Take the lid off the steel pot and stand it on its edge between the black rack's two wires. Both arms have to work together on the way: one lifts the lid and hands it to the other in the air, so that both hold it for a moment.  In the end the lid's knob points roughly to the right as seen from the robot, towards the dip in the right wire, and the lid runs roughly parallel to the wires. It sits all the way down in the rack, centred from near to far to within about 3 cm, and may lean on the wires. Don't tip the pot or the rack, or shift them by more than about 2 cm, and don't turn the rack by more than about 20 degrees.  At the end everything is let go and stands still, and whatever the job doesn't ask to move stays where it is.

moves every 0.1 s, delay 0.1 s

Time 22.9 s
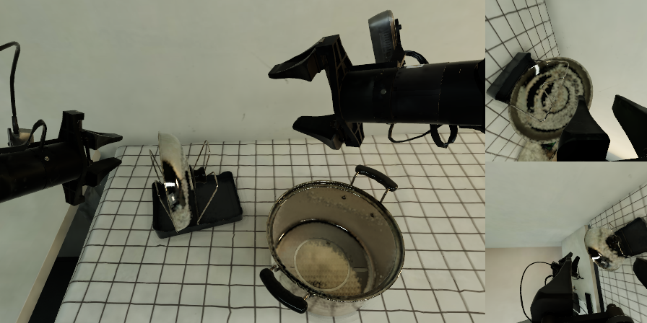C547 R509555335425538554539591490080 L439583343540551576523414545038

hold
hold
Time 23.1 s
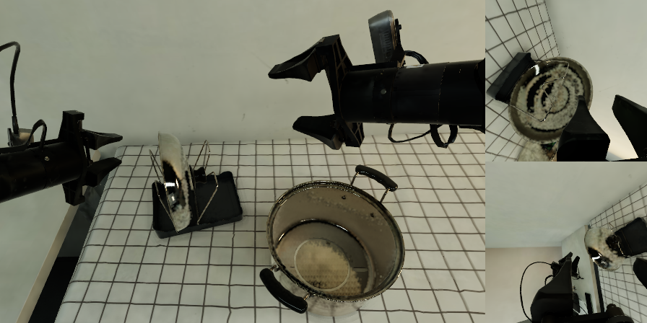C547 R509555335425538554539591490080 L439583343540551576523414545038

done
